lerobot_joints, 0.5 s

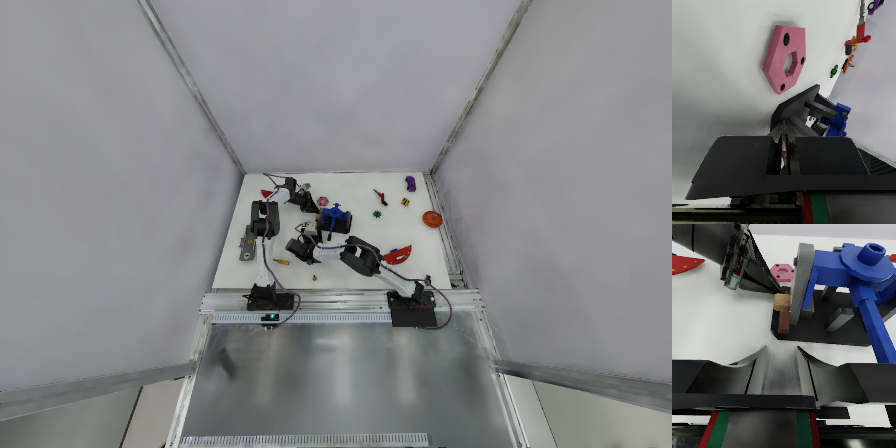R joints 68 142 98 -8 70 47, 337 120 21, 95 -17 -28, -15 -99 7, 45. L joints -6 144 110 -40 51 -20, 468 114 22, 9 -79 -60, 6 -60 80, 0. Camera -146 2 970, 49 1 -87, -1 -100 -2
{"right_j1.pos": 67.7, "right_j2.pos": 142.4, "right_j3.pos": 97.9, "right_j4.pos": -8.3, "right_j5.pos": 70.0, "right_j6.pos": 46.9, "right_grip.pos": 52, "left_j1.pos": -6.1, "left_j2.pos": 144.0, "left_j3.pos": 109.9, "left_j4.pos": -39.7, "left_j5.pos": 50.9, "left_j6.pos": -19.8, "left_grip.pos": 0}

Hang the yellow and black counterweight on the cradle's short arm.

{"right_j1.pos": 62.2, "right_j2.pos": 127.2, "right_j3.pos": 92.2, "right_j4.pos": -3.5, "right_j5.pos": 53.4, "right_j6.pos": 44.2, "right_grip.pos": 59, "left_j1.pos": -5.7, "left_j2.pos": 140.9, "left_j3.pos": 111.7, "left_j4.pos": -43.6, "left_j5.pos": 51.0, "left_j6.pos": -17.9, "left_grip.pos": 0}
